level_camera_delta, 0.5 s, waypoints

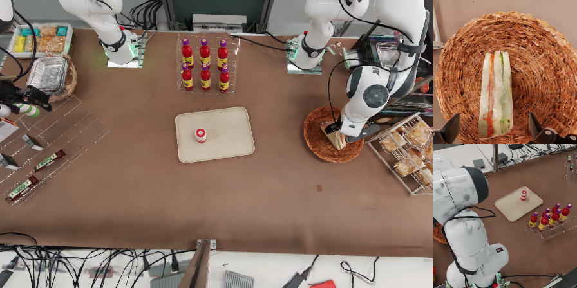R 567 912 388, 22 97 10, -89 24 -38, 88. Camera 1042, 1 95 32, 100 -1 0

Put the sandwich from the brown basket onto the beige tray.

R507529502500500500500
